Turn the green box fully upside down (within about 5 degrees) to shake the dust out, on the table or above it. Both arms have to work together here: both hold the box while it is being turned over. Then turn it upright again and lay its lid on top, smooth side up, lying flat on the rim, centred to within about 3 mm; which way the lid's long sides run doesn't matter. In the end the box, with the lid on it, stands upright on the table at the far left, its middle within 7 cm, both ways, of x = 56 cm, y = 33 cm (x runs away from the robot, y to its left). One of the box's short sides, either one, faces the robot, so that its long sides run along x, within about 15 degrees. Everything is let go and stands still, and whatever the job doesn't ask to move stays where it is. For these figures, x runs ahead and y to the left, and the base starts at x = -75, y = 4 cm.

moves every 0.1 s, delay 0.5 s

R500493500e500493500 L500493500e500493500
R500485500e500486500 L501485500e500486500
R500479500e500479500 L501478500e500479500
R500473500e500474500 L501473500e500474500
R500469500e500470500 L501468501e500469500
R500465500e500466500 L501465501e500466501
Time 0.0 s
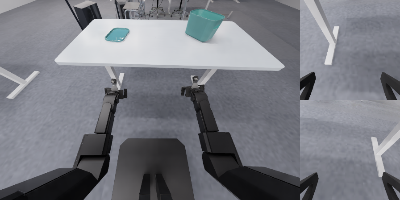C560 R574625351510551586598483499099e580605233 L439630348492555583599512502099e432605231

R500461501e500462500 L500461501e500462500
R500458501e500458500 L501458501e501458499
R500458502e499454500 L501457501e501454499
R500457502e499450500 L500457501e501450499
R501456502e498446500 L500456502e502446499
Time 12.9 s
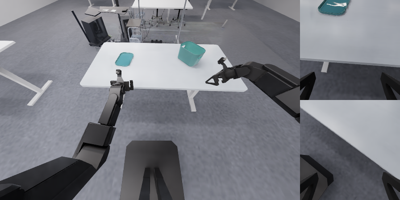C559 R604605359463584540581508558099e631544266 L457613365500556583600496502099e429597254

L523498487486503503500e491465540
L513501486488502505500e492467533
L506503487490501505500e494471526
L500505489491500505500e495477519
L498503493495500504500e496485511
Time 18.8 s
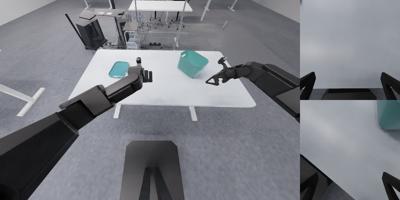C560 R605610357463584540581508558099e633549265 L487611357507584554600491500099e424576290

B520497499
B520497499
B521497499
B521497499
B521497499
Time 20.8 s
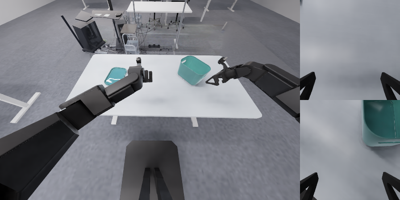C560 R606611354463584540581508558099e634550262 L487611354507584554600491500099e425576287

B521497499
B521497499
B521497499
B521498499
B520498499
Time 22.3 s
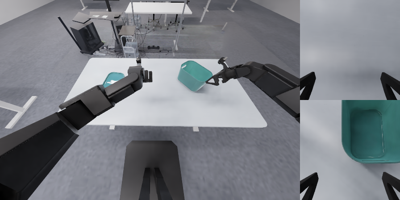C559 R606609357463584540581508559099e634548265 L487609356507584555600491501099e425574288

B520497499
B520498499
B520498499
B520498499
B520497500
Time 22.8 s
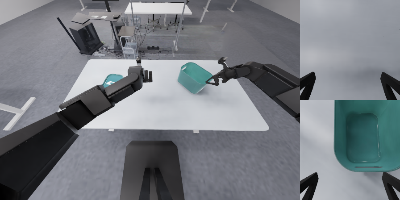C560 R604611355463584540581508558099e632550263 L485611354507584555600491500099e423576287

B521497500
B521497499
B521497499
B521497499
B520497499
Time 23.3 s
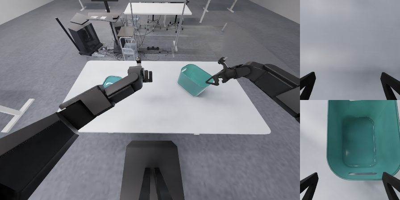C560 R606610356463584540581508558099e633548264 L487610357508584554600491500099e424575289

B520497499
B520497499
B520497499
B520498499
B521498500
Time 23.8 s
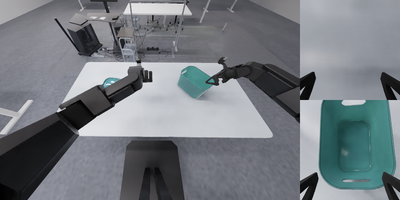C560 R612610356463584540581508558099e639549264 L493610356507584554600491500099e431575288

B521498499
B521497499
B521497499
B520497499
B520497499
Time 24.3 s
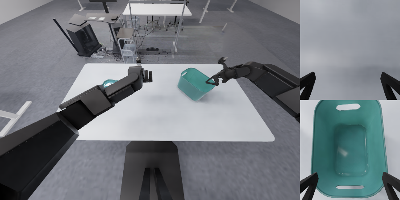C560 R605610359463584540581508558099e632549267 L486610359508584554600491500099e424575292

B520497499
B520497499
B520497500
B521497500
B521497499
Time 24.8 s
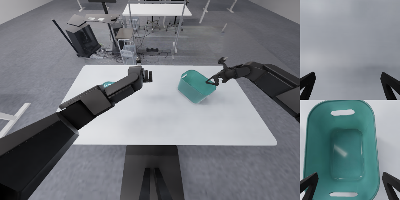C560 R608609356463584540581508558099e635548264 L489609356507584554600491500099e426574288

B521498499
B521498499
B520498499
B520497499
B520497499
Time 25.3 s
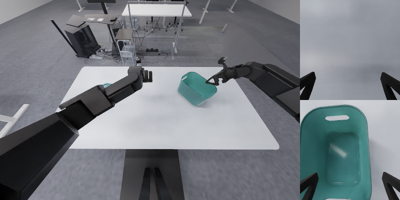C560 R605610355463584540581508558099e632549263 L486610356508584554600491500099e424575289

B520497499
B521497499
B521497500
B521497499
B516498499
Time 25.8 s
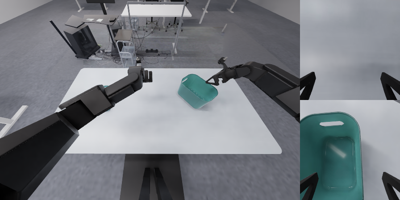C560 R607610359463584540581508558099e634549267 L488611360508584554600491499099e425576293

B510498500
B506499500
hold
hold
hold
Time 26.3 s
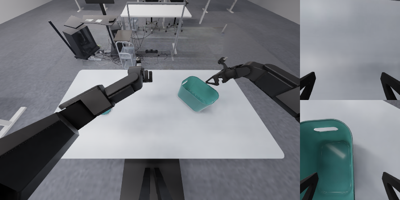C560 R604609356463584540581508558099e632548263 L486609356508584554600491500099e423574288

hold
R500505498498499499489
R500512496496499497489
R501522494493499495471
R498529494492497494477
R496532496494498496483
R498531499497500498500
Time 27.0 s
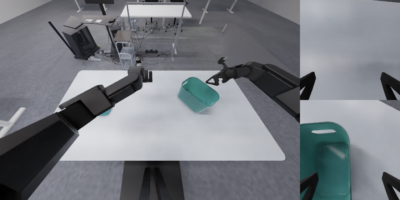C560 R603611356463584540581508558094e629550264 L484611358508584554600491499099e421576291

R501527499498500499495
R501526497
R501520498
R500514497
R500509498499500500488
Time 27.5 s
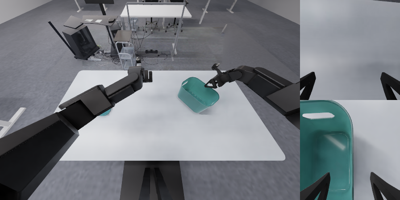C560 R603623354469590532580507559060e626553268 L484611358508584554600491499099e421576291

R499506498499500500488
R499505498499500500494
R498505497
R499505498
R499505498
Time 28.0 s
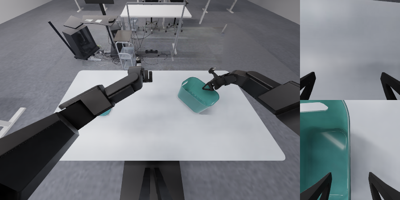C560 R603629354468590531580508559051e624555270 L484611358508584554600491499099e421576291

R499504498499500499460
R499502498499500500460
R499501498499500500470
R499501498500500500491
hold
R500501498
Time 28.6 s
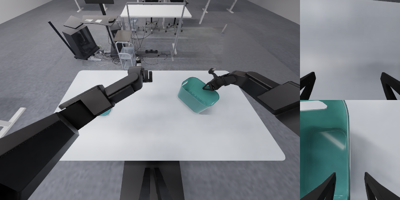C560 R603630354468590531581508559030e623555270 L484611358508584554600491499099e421576291

R500502498
R500501498
R500501498
R500501498
R501501498
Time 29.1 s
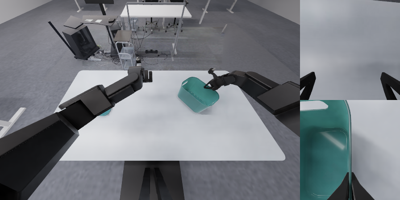C560 R603630354469590531581508559003e623555270 L484611358508584554600491499099e421576291

R501501499
hold
R501501498
R500501498
R496501499499501500498 L501499500
R491500501499503500498 L502499500
R479500503499506500498 L504499502
R467499505500508501498 L506500503
R452498507501508502498 L509500504
R441497508501509503498 L513501504
R435496508501509503498 L513501504
R434496508501508503498 L512501504
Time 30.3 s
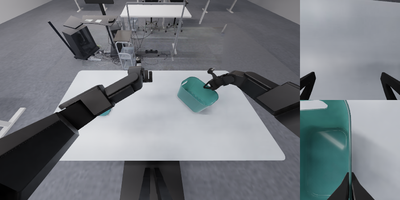C560 R602630354472591532584507553003e623557270 L484611358508584554600491499099e422576292

R437496508501509503498 L512501504
R441496509501510502498 L512501504
R442496509501510502498 L512501504
R442496509501510502498 L512501504
R442497509501510502498 L512501504
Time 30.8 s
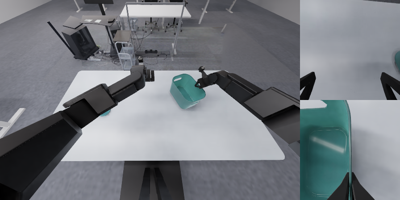C560 R581630358480591537594507533003e617565270 L488611360508584554600491499099e425576293

R444497508501510501498 L512501504
R451497508501508501498 L510501504
R456498507500505501498 L508501503
R473498507500504500498 L506501502
R485499506500503500498 L505501501
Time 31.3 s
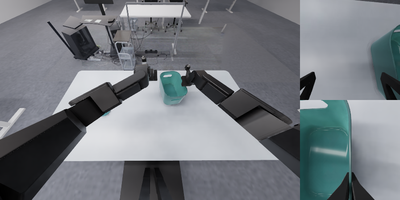C560 R556630363489590542599508510003e602575277 L493612361509584554600491499099e429576295

R496498505 L504500501
R499497505 L504500501
R500497505 L503499501
R500497505 L503500500
R500497505 L503500500
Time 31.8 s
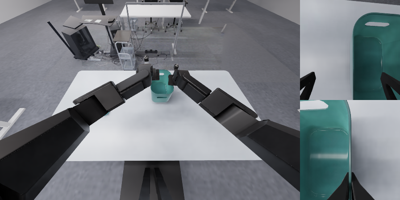C560 R539630364492590543600510499003e589581283 L496612362508584554600491499099e432576296

R500497505
R500497505
R500497505
R500497505
R500497505 L501504502497500500488
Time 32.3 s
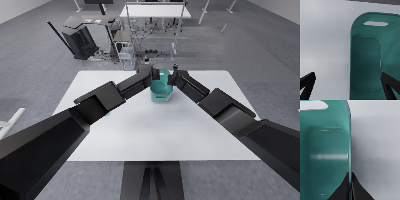C560 R539630364492590543600510499003e588581283 L496612362508584554600491499099e433576296

R500498505 L503510504494500500488
R500497505 L506519506490500499470
R500498505 L506525507488500499478
R500497505 L501528506492499500483
R500497505 L497528505496498500500
R500497505 L497527499497498499494
R500498505 L498527495497498499500
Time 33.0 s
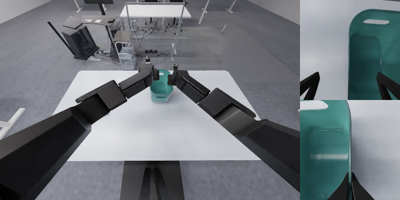C560 R539630364492590543600510499003e588581283 L499616363509587548600491497076e435576297

R500497505 L500522493496499498500
R500497505 L499516494496499498500
R500497505 L499507497498499499489
R500497505 L500505496498499499489
R500497505 L501504496499499498494
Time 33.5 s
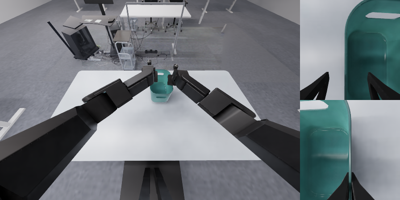C560 R539630364492590543600510499003e588581283 L499626367508589545600493498056e440576298

R500497505 L501504496
R500497505 L501505495
R500497505 L501504495
R500497505 L501500498499500499460
R500498505 L501498500500500500460
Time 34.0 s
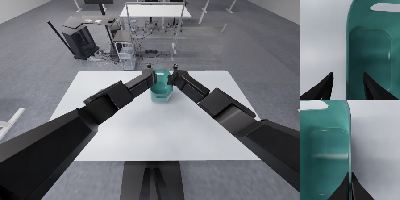C560 R539630364492590543600510499003e588581283 L499629367508590543600492498045e441578296

R500497505 L501498501500500500469
R500497505 L501498501500500500489
R500497505 L501498501
R500497505 L501498500
R500498505 L501499500
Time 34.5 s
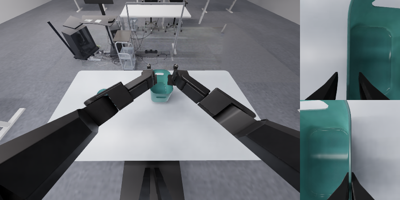C560 R539630364492590543600510499003e588581283 L499631365508590542600491499011e441579296

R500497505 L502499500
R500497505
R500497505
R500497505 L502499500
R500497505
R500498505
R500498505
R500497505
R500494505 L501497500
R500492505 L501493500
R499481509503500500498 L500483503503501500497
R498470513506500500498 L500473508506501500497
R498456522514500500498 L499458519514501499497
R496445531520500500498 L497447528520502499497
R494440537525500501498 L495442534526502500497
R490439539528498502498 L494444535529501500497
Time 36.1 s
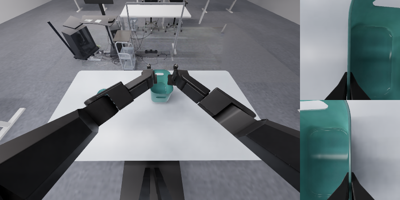C560 R539630364492590542600509498003e588580284 L499630365508591540600491500003e440578296

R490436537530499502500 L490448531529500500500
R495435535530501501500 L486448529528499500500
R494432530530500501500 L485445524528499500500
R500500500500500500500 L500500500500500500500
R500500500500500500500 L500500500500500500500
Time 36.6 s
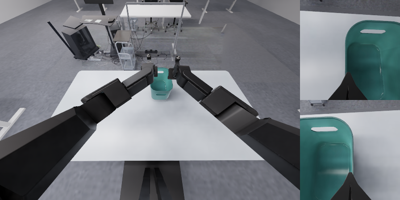C560 R537612375493573568600507502000e589579284 L500610377510572568600491495000e439576298

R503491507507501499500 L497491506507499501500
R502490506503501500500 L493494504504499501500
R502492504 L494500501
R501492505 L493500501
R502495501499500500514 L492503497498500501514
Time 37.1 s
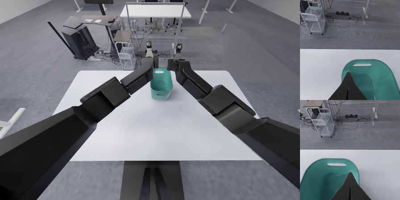C560 R536599382494551586600506504000e587580285 L501595384512551585599490493000e438576298

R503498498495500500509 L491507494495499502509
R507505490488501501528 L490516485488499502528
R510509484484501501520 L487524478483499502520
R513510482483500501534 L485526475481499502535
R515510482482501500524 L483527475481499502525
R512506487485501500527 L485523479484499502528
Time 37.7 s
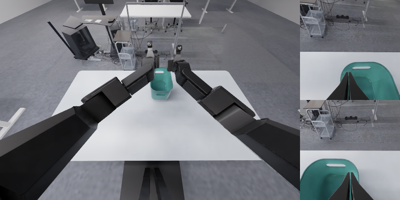C560 R536600382494553585600506504010e588580284 L501595384511552585599490493009e438576298

R508501492489500500516 L486519483487499502516
R507498496493500500513 L487512489492499502514
R508496500497501499506 L488508494496499502507
R507494503 L489504498
R505492505 L490503499
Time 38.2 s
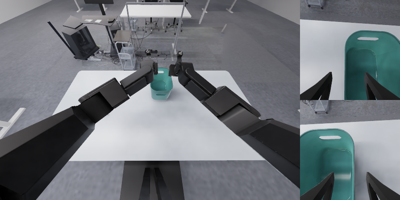C560 R539610370493578562600509500057e591579283 L498609371509578562599490498056e437575298

R506491506 L490502500
R506491506 L490502500
R505493504 L490502500
R502497501 L490502500
L492500500
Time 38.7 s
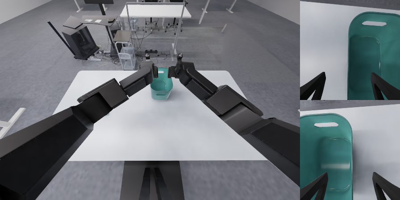C560 R540612367493583555600509499069e592578284 L498612368508583555600491499068e436575298

L497499500
hold
hold
hold
R498505502497499501500 L502505502497501500500
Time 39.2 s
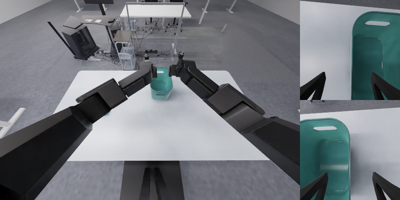C560 R541610369494582556600508499069e592577285 L495613368507583555600492500068e435575298

R497511503494499500500 L504510504494501500500
R497521507491501499496 L505519508492500501496
R492529507489500500500 L508524511490500500500
R489533504492499501492 L509528508492499500491
R494534502495500500494 L502528508496497501494
R500532499497501499494 L499526504497498500494
R498530497 L499524501
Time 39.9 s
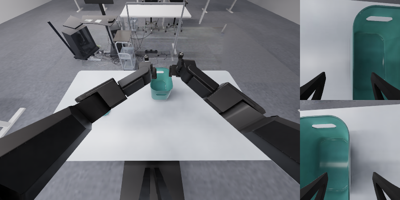C560 R542613370494586551600508499068e591576286 L496617368508587549600492498068e435575298

R495525493 L500519498
R494521492497500501500 L502516496
R495514494498500501488 L504508498499499499488
R495510494498500501488 L504505498499499499488
R494509494498500501494 L504504498499499499493
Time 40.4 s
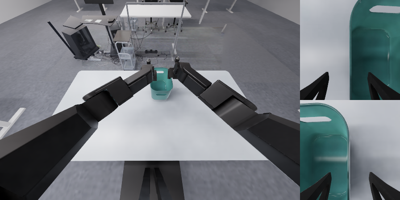C560 R541624373494589546600508499057e587576288 L498627372508589544600492497057e441575299

R494509494 L503504498
R494509494 L504504498
R494509494 L504504498
R495507496498500501460 L503504498499499500460
R498503499499500500460 L500502499499499500460
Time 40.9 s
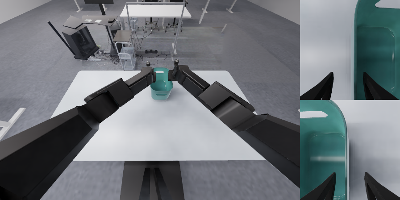C560 R541627373494589545600508499044e586577288 L497630371508590543600493498044e442576298

R500500500500500500470 L499500500500500500470
R500499500500500500491 L499499501500500500490
R501499500 L498500501
R501499500 L498500501
L498500501
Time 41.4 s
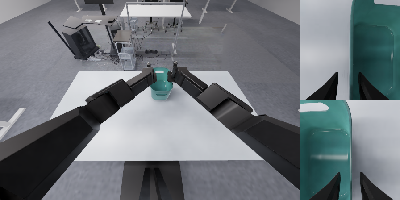C560 R539630371493590543600508499009e585578287 L498631370508590542600492499010e443577298

L498500500
L498500500
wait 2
R500496501 L499497500
R500493501 L499493501
R499481505504500500498 L500482504503500500497
R498471509507500500498 L500471508506500500497
R496458517514499500498 L499460517513501500497
R495449525519499501498 L498451525519501500497
R494442532524499501498 L496444532525501500497
R494440535528499501498 L496442535529501500497
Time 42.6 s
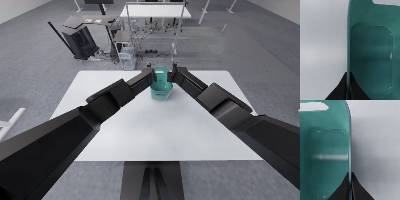C560 R539629370493590543600509499003e585578288 L499630370508591542600492499003e442576298

R493438532530499501498 L495440532530501500497
R493437528530499501498 L494439529530501500497
R493435523530499501498 L493436524530501500497
R492435519529499501498 L492436520529500500497
R492433514529499501498 L492433515529500500497
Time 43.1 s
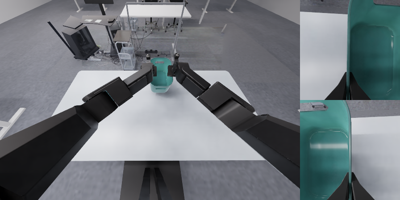C560 R538611381494572569600507501003e586578288 L498613381508573568600493497003e440575298

R493432510529499501498 L492432511529501500497
R492429504530499501498 L492429506530501500497
R492429500530499501498 L492429501530500500497
R492428495530499501498 L492428496530500501497
R492429491529499501498 L492429492529500501497
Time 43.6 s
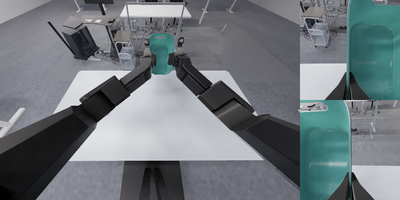C560 R536584392494529596600505505003e586578287 L496585392508530595600495493003e437575298

R492428485530499501498 L492427486530501500497
R493428481531499501498 L493428482531501500497
R493431476531499501498 L493431476531500500497
R493433473530499501498 L493433473530500500497
R492437468530499501498 L493436468530501501497
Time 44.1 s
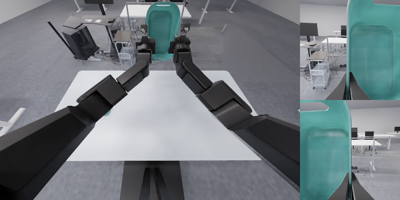C560 R534554391494479597600501507003e584578288 L494555392508479598600498491003e435575298

R492439465530499501498 L493438465530501501497
R492443460530499500498 L493443460530500500497
R493447458530499500498 L494447457531500500497
R493452455531499501498 L495452454531501500497
R493456454530499501498 L494455453530501501497
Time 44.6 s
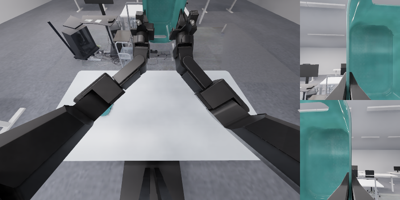C560 R531526379493433574600497506003e582578289 L491527381508434574600503491003e432574298

R493462452530499501498 L494461450530501501497
R493465449531499501498 L494465448531501500497
R493472450529499500498 L494472449529501500497
R493476450529499500498 L495476448529500500497
R494481452528499501498 L495481450528500501497
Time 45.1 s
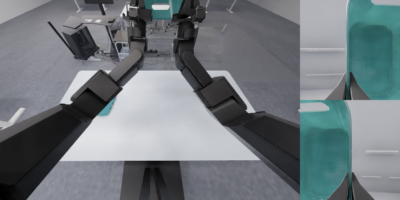C560 R528506359492405531600493504003e580577291 L488506361508406532600506494003e431572299

R494485457526499501498 L496485455526501501497
R494489466521499500498 L496490464521501500497
R495491472518499500498 L497492470518500500497
R497493480513499500498 L498493478513500501497
R497492486508499501498 L499493485508501501497
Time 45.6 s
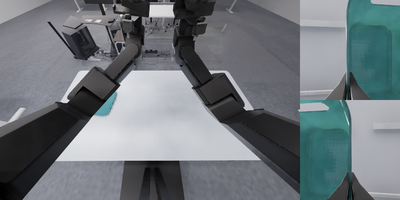C560 R526497335491402481600491499003e578575293 L486496337508402482600508497003e429570299

R498504490505499501498 L499505490505501500497
R498514493504499500498 L499516492504500500497
R498500497 L500501496
R498483501 L500484499
R498492497 L500492497e502500500
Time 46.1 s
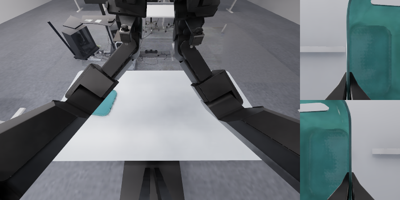C560 R524497324490410458600491498003e576574295 L484495326507409459600508499003e428569300

R499508494504499500498 L500509494503501501497e503509495
R498502497 L499502496
R499488500e495499502 L500488499
R499484497e495496505 L500483497
R500487494503500501498 L500487494503500500497
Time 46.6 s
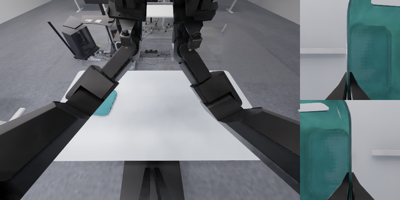C560 R524497323491411456600491498003e576575294 L484496325508411456600509500003e428570299

R499491495 L500492494
R499493494503499501498 L500493494
R499493494503499501498 L501494495
R499493495 L501494495
R499494496 L501495495
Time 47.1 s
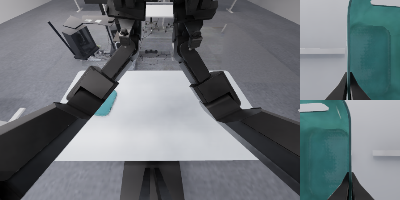C560 R524498323490410457600490498003e575575294 L484497325508410457600509499003e428570299

R499495497 L500496497
R499497498 L501499498
hold
hold
hold
